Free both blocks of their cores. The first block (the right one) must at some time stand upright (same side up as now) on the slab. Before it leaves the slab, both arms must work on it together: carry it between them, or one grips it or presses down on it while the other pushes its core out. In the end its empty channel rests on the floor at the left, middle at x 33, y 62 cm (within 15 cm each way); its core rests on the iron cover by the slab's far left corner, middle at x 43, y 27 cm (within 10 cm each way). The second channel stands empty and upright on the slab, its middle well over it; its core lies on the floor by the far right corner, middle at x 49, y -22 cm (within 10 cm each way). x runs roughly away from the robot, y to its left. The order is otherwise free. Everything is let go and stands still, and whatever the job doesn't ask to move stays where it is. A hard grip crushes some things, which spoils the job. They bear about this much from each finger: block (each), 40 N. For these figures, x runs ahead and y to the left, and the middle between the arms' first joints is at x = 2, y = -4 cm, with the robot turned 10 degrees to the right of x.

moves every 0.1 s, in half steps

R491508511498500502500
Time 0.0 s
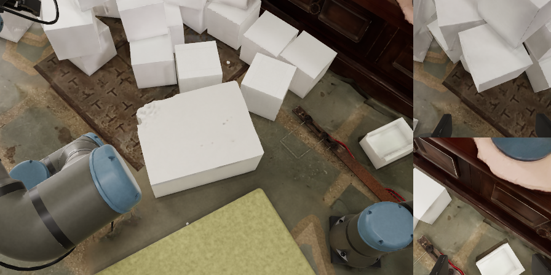C564 R644675385506589545599500487087 L391673417506588546599500487088

R465530535495504508500
R424564571489508517500
R384600596484512523500
R352630605476514526500
R330654597472516526500
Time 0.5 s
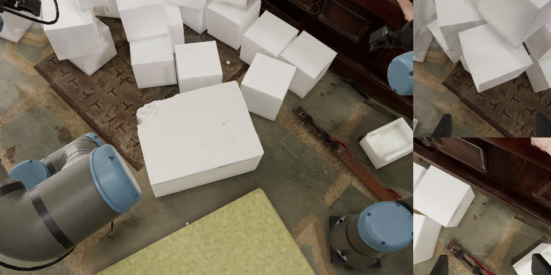C564 R622695403495594534597513478087 L391673417506588546599500487088

R318670578468518525500
R318676552468520521500
R330670526467520517500
R354652504471518511500
R389620493477514508500
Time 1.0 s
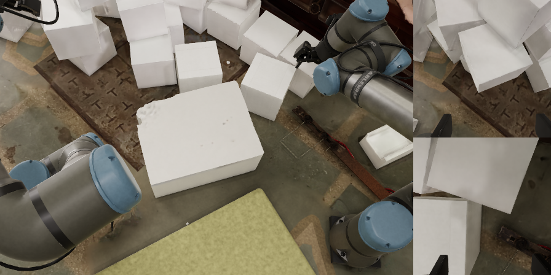C564 R584732411485598512590518460087 L391673417506588546599500487088

R431576492484510503500
R470534497492504503500
R492508499
hold
hold
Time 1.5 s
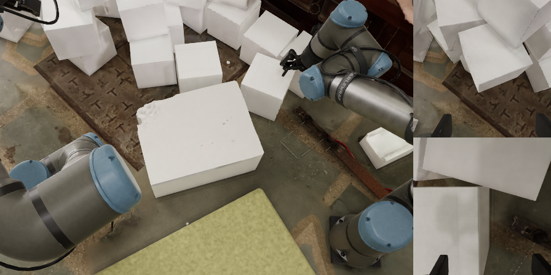C564 R578739410484598507588517457087 L391673417506588546599500487088

hold
L504500504
L517502513498502496500
L534506525496506494500
L555510537491508491500
L578514548489512489500
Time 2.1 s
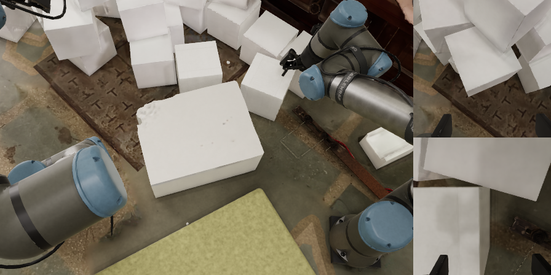C564 R578739411484598507588518457087 L399674422512590543598495483088

L603520556485512487500
L625528558483514487500
L651538555479516490500
L675546547477518492500
L698556535475518494500
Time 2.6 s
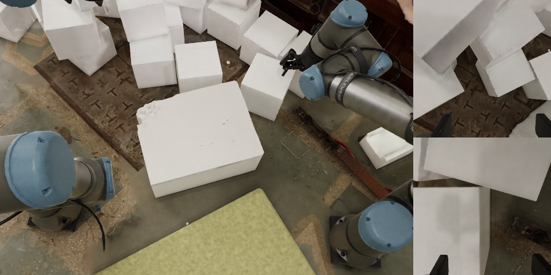C564 R577739411484598507588518457087 L427681433523593528595484474088

L714566520476516498500
L727574499476516500500
L735582474478518504500
L732586448478518506500
L725590427481516508500
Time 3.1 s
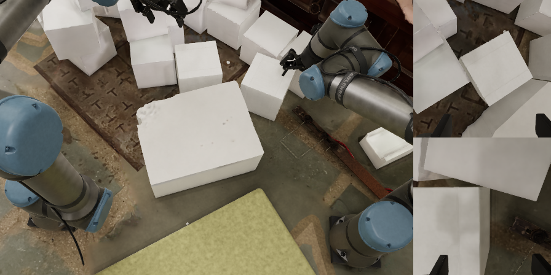C564 R577739411484598507588518457087 L480699431525597507591479464088

L707590412483514509500
L685586404487512511500
L656578402489512511500
L625566411493508509500
L590550428495506506500
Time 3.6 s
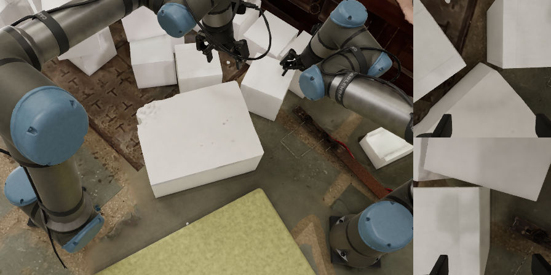C564 R577739411484598507588518457087 L520717410517598494589482458088

L554530455496504504500
L523512482
L506504496
hold
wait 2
L517520533
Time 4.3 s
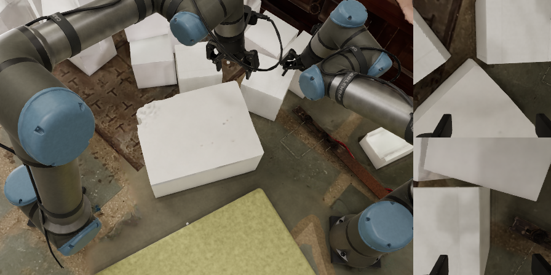C564 R577739411484598507588518457087 L527721405515598492588483457088

L549564604
L572610666
L563610653
L531564582
L508518521
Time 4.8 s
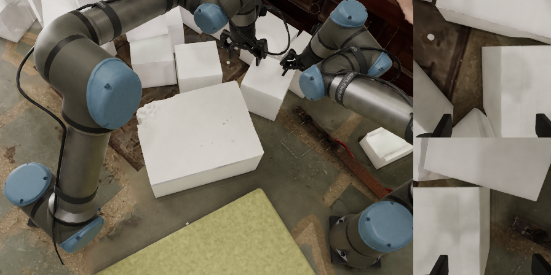C564 R577739411484598507588518457087 L538739430515598492588483457088

hold
hold
hold
R500502500500500500460 L500500500500500500460
R500504502500500500460 L500502502500500500460
R502506502500500500460 L500504502500500500460
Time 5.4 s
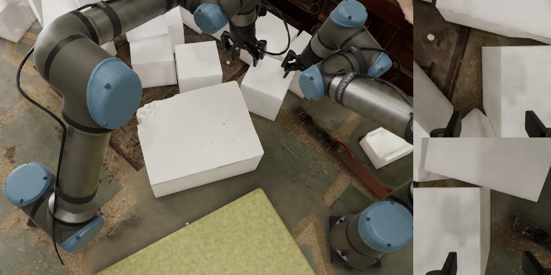C564 R577739411484598507588518457072 L538739430515598492588483457070

R502506502500500498460 L500506504500500500460
R502506500500500498460 L500508502500500500460
R502506500500500500460 L500508502500500500460
R500506500500500500462 L500508502500500500470
R502508500500500500478 L500508502500500500485
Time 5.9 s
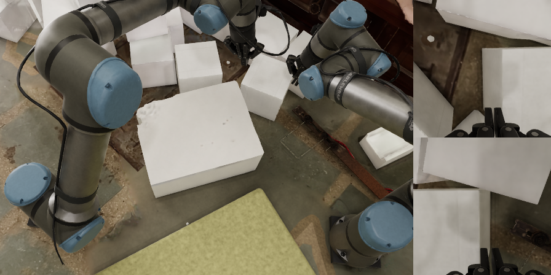C564 R578740411484598508588518457004 L539740430516598492588483456003

R502508500500500498492 L500510502500500500495
R500508500 L500508502
R502506500 L500508504
R500506500 L500508502
R502506500 L502508504
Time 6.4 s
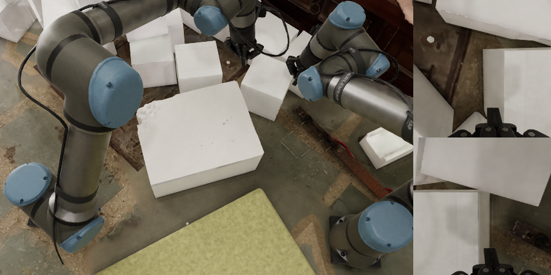C564 R578741412485599508588517457000 L539741431516598492588482456000

R502508500 L502508502
R502508500 L502508502
R502508500 L502506502
R502508500 L500508502
R502508500 L502508502
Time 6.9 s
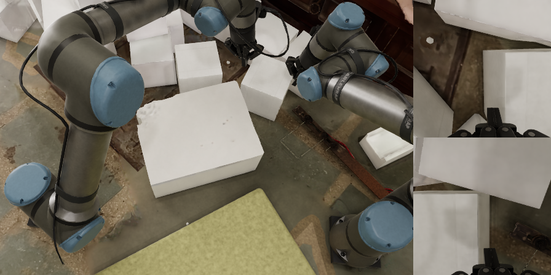C564 R578742412485599508589517457000 L539742431516598493588482456000

R500508500 L502508500
R500506498 L502508500
R500506498 L502508498
R500508498 L502508498
R500508500 L502508498
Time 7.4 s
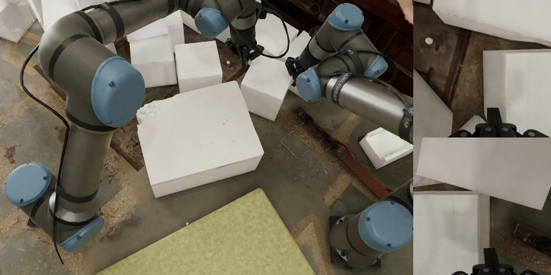C564 R578743412485599508589517457000 L539743431516598493588482456000

R500508498 L502508500
R498508498 L502510500
R498508498 L502510498
R498508498 L502508498
R500508498 L502508498
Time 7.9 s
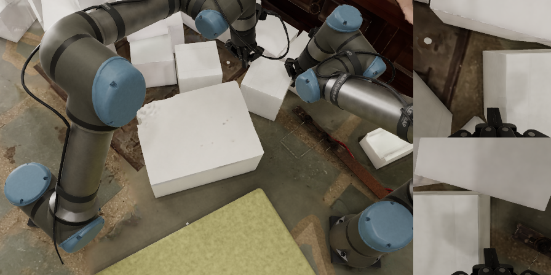C564 R578744413485599508589517457000 L540744431516598493588482456000

R500508498 L502508498
R498508498 L502508498
R498506498 L502510498
R498508498 L502510500
R500508498 L502510498
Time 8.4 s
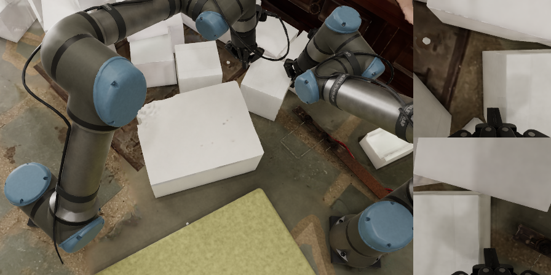C564 R577746413485599508588517457000 L540746431516598493588482456000

R500508498 L502508498
R498506498 L502508498
R498508498 L502508498
R498506498 L502508498
R500506498 L502508498
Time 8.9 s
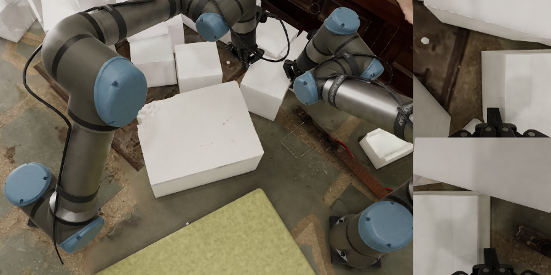C564 R577747413485599508588517457000 L540747431516598493588482456000

R498506500 L502508498
R498508500 L502508498
R500500500 L500500500
R500500500
R502498498 L498498500
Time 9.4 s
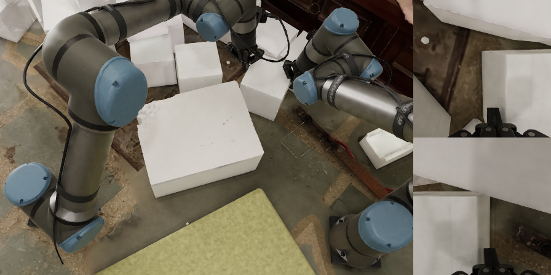C564 R577748413485599508589517457000 L540747431516598492588483457000

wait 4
R498500498 L504502498
R494498499 L508502495
R492490499 L506494496
R492482499 L502486496
R492458501 L500462496
R492438501 L502440496
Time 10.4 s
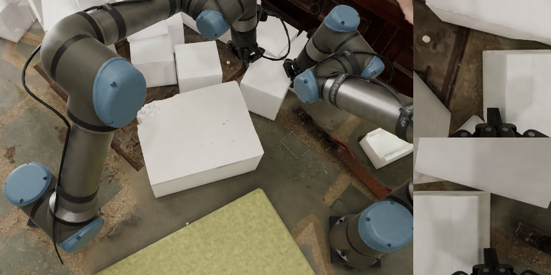C564 R577743412485599507589516456000 L540743430515599492588483457000

R492408501 L502408498
R492390501 L502392496
R492374501 L500374496
R492370501 L500372496
R486370499500494502500 L493372487500494500500
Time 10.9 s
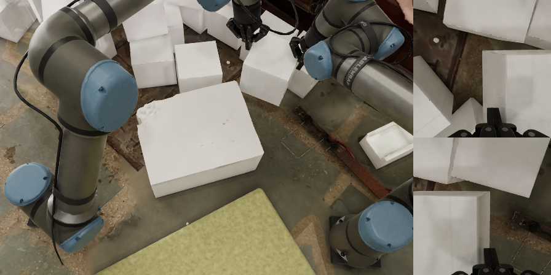C564 R576718412485599507589516457000 L539717430515599492589483457000

R484372497500488502500 L484374477500488500500
R471394494500472502500 L466396455502474500500
R463416493502462502500 L455418440502464498500
R455432492500454502500 L448434428500454498500
R453436492500454500500 L450434428500454498500
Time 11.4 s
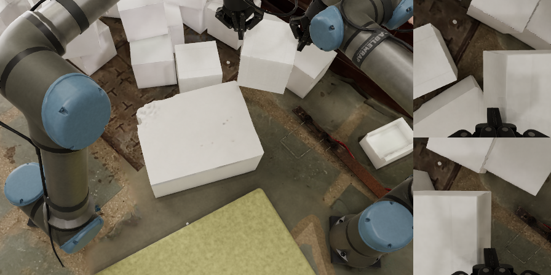C564 R570696410483599503597517480000 L530696419517598497597483481000

R453438492500454500500 L454436430500456500500
R451440492500456500500 L456438429500458500500
R467462495500472502500 L474462456500474500500
R482484498500488502500 L490486481500490500500
R494500501
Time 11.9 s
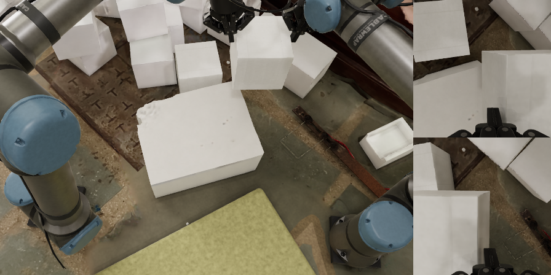C564 R563687409483599499599517503000 L523687408517599501598483503000

R496498500 L504502500
R496498500
R496498500
R496498500
R496498500
R488504499500494500500 L497506490500494498500
R480508498500488500500 L492510481500488498500
R474512496500484500500 L488512473500484498500
R476510496500486500500 L490510477502486500500
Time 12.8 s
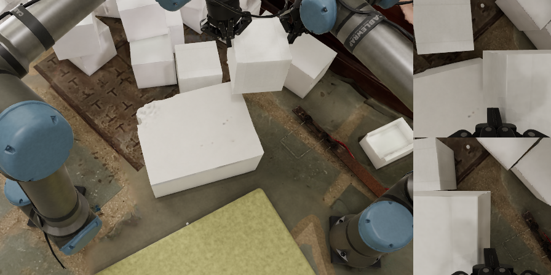C564 R561688409483599498598517508000 L521688406517598501598483509000

R476510496500486502500 L490510479502486500500
R476512496500484502500 L490510477500486500500
R473512494500482502500 L488510475500484498500
R471514494500484500500 L488510475500486498500
R471514494498484500500 L488510477502486498500
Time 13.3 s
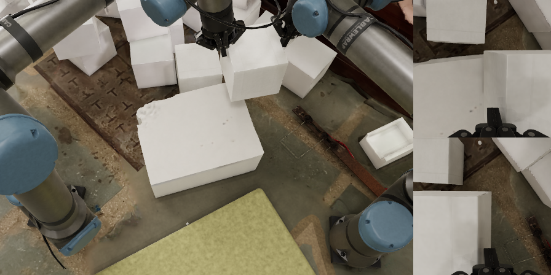C564 R557691408483599497597517520000 L517691400517599503596483520000

R471514494498484500500 L490510477500486500500
R471512494498482502500 L490512475502484500500
R473510494500484502500 L490510477500484500500
R471510494500484502500 L488510477502484498500
R469512493500484500500 L488510477500484498500
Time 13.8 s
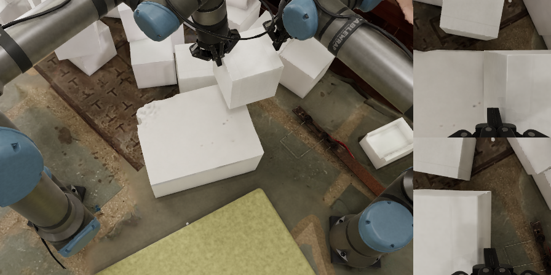C564 R552694407484599494593517533000 L514694394516599506593483533000

R469514493500482500500 L488512475502484498500
R471512494500484500500 L492510479500486500500
R471510494500484502500 L492510479502486500500
R469512495498484502500 L490512479500484500500
R467512493498482502500 L488512475502482498500
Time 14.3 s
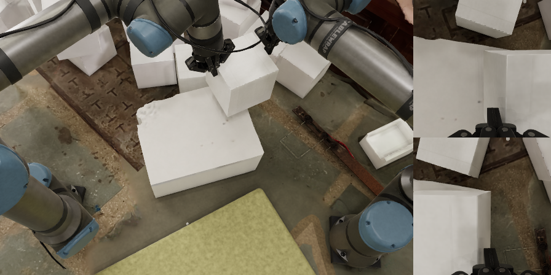C564 R548697406485599493589517543000 L511697389515599507589483543000

R469512493500482500500 L490510477502484498500
R469512491500482500500 L490510477502484500500
R467512493500482502500 L490512479500484500500
R465514493498482502500 L490512477500482500500
R467512491500482502500 L490512477502482498500
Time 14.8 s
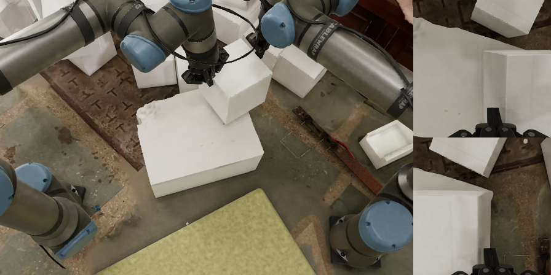C564 R541700405486599490581517556000 L508700382514599509581483556000

R467512491500482500500 L490512477502482500500
R465512489500482500500 L490512479502482498500
R465514491498480500500 L490512477502482500500
R467512491498482502500 L490510479502484498500
R467512489498482502500 L490510481502484500500
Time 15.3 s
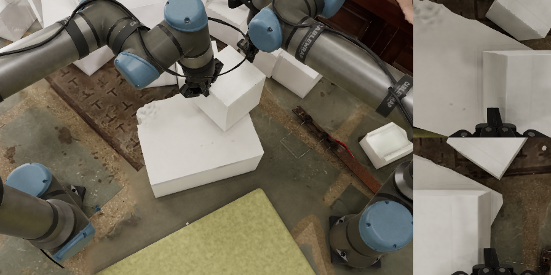C564 R535703403488599488573517567000 L505703376513598512573483567000

R467514489500484500500 L490512481500484500500
R465514489500482500500 L490512479500482500500
R465512491500482500500 L492512481502482498500
R465512489498482502500 L492512481502482498500
R465514489498482500500 L492514481502484500500
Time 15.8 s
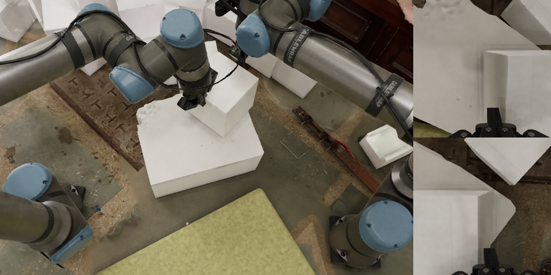C564 R529706402489599487564517575000 L503706371511598513564483575000

R473512490498486500500 L493508489502488500500
R481516494500492500500 L498512494502492500500
R487520493 L500518500
R490522495 L500520500
R494516495 L500514504
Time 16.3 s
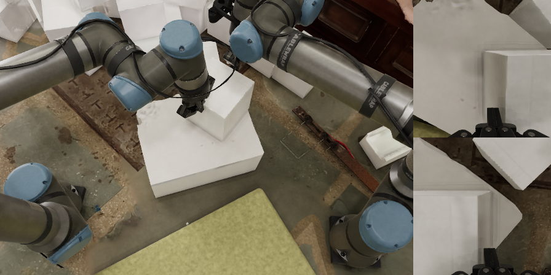C564 R526710401490599487560517579000 L502710369510598514559483579000

R500510504 L496506496
R507504511 L491502489
R517502507500498502514 L479502494500500500514
R524502496502498502500 L474502506500500498500
R527502486504498502500 L471502514
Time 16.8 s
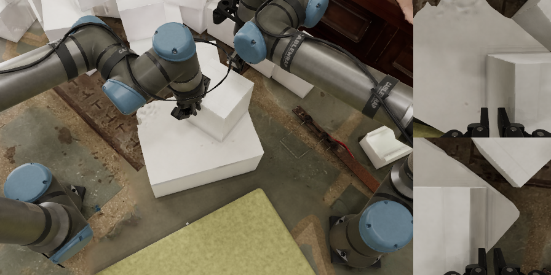C564 R529711401489599487559517579012 L499711368511598514559482579014

R527500486504500500492 L473502514498500496491
R527500486506500499494 L473502514498500498494
R527500486504500500494 L471502514498500498494
R527500486506500501500 L471502514500500498500
R525500486 L473502514
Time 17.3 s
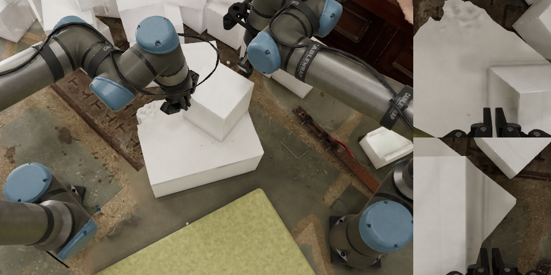C564 R535711398489599490559515580008 L492711372513598513559482579008

R527502486504502502500 L473502516498502496504
R527502486504502500500 L473502516
R529502484506502499500 L471504516
R527500486 L475504514500500498500
R523500482504500502509 L475502518498500496506
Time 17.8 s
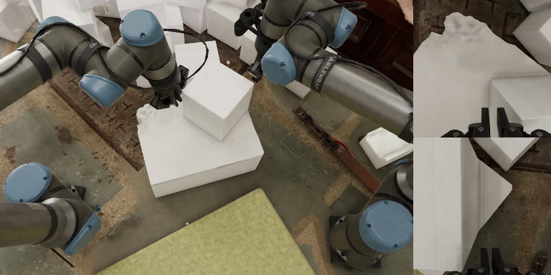C564 R542711394489599494559512580008 L486711376516598512559481579012

R520502480506500501509 L478502520498500496506
R522502476508500501509 L478502522498500496506
R520502478506500501500 L480504520
R511500485 L487502515
R503500492 L495502508500500498500
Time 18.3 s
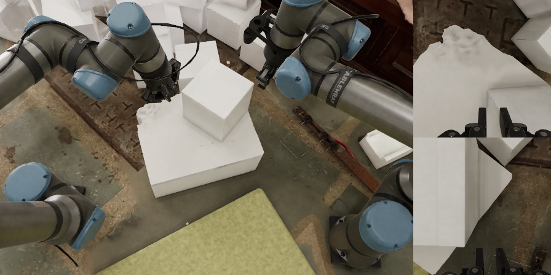C564 R546712390488599498559509580017 L482711380518598511558481579018

R491500487504500500505 L505502512498502498505
R486502479504500500505 L514502521498502496505
R480502474506500499505 L518502527498502496505
R482502475 L518502527
R480500476506500501505 L518502527
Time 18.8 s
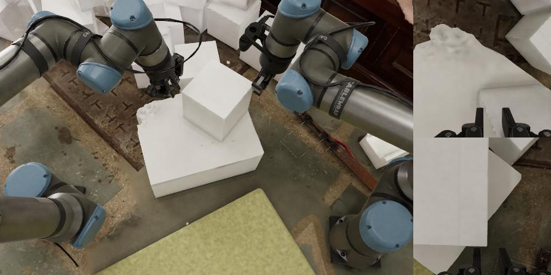C564 R543712385488599501559507580022 L484712384520597509559480578023

R480500478506500501505 L520502526500500498500
R478502476506500501505 L522502524498500496500
R480502478 L520502522
R487502485 L513500517
R489500487504500500500 L511500515500500498509
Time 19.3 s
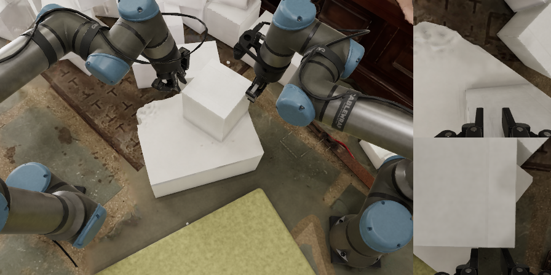C564 R539712380487599504559504581027 L489712389522597508558480579024

R487500485 L513500515500500498509
R484500481504500502500 L515502517500500498508
R487502485 L513500517500500498500
R487502487504502502500 L513500515
R489500489 L511500515
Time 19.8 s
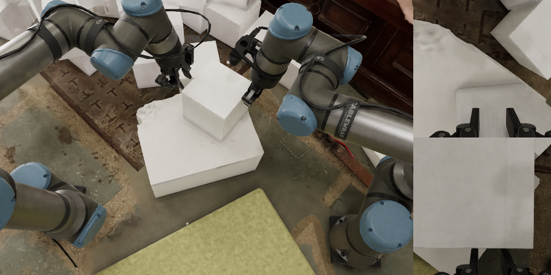C564 R536712377487599506559503580027 L491712392524597508558479579032

R489500489 L509502511498502498500
R491500491502500500509 L509502509
R491502491502500500509 L509500509
R493500491502500500509 L509500509
R493500493 L507500509
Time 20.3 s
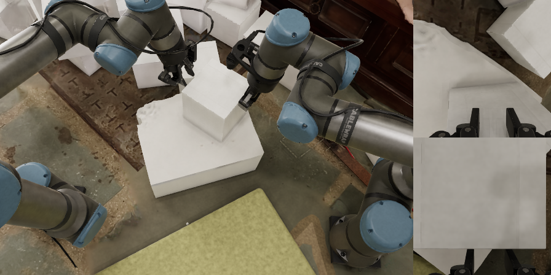C564 R534712375487599508560502580036 L493712395525597507559480578032

R493500493 L507502507
R494502495 L505502508
R496502494 L504500506500500498500
R496500494502500500500 L504500506
R496500494 L504500506
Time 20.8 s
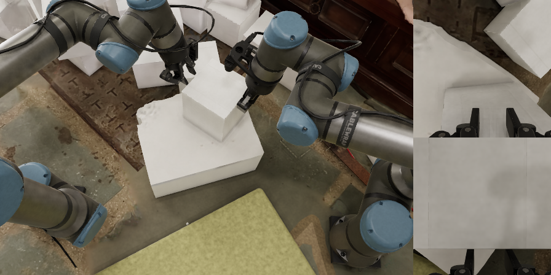C564 R533713374487599508560501580036 L494712396525596507558479578032

R494500495 L504502506
R496502496 L504500506
R496502496 L504500506
R496500496502500500500 L504500506
R496500494 L504500506
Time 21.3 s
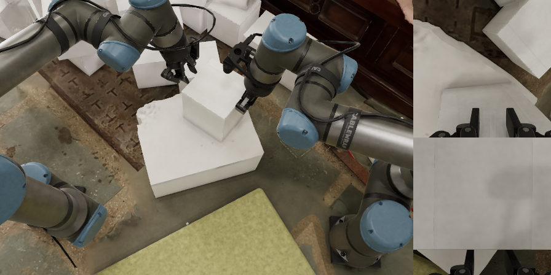C564 R532713373487599509560500580036 L495713397525596507558479578032

R496500494 L504500506
R496500496 L504500504
R496500496 L504502504
R496500496 L504502504500500498500
R496500498 L504500504
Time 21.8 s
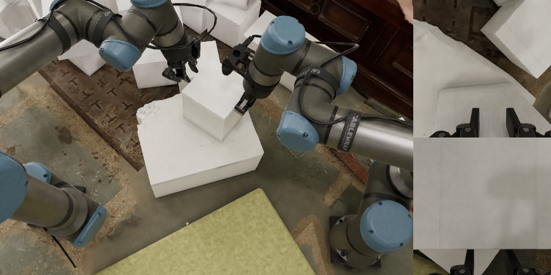C564 R532713372487599510560500580036 L496713398526596507558479578032

hold
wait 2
R492500505 L506502496
R487500509 L513502491
R485500509 L513500491
R489498509 L509500493
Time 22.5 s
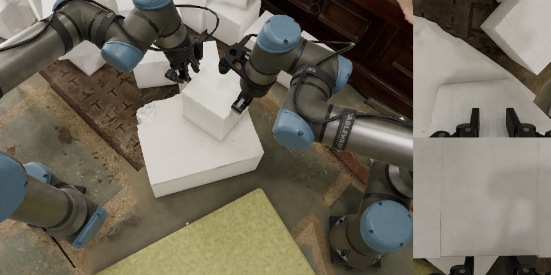C564 R530713373487599510560500580036 L498713397526596507558479578032

R487492511 L498492502
R481484516 L489486509
R481484514 L489486509
R489490507 L494490502
R483484511 L489484507
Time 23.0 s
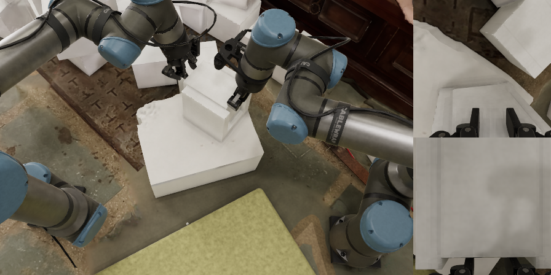C564 R527711375487599509560500580036 L495711399526596507558479579032

R472474520 L477474516
R451456536 L459458532
R440448545 L447448541
R425434557 L430434552
R417428561 L425428557
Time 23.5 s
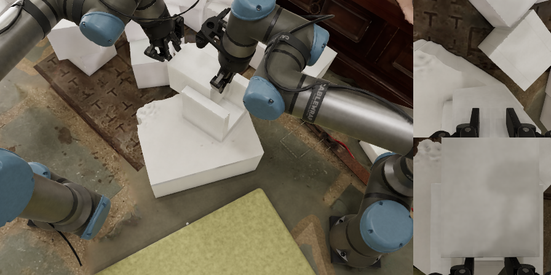C564 R517702382487599510560500580036 L485702406526596507558479579032

R413424564 L419422559
R413426564 L419424559
R426438554 L432434550
R440448545 L445448541
R468472525 L474474520
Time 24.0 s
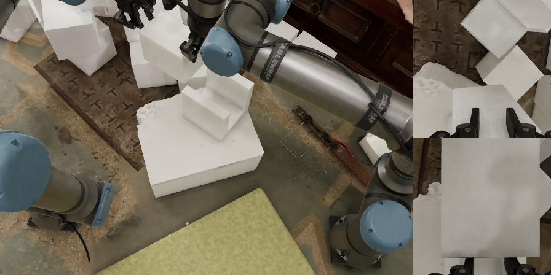C564 R500686395487599510560500580036 L468686419526596507558479579032

R485488511 L491490509
L504500498
L504500498
L504500498
L504500498
L504500498
L504500498
R490506503502496502500 L496506494500496498500
R484512505502490502500 L485512491500492498500
R479516508502488502500 L477516490500488500500
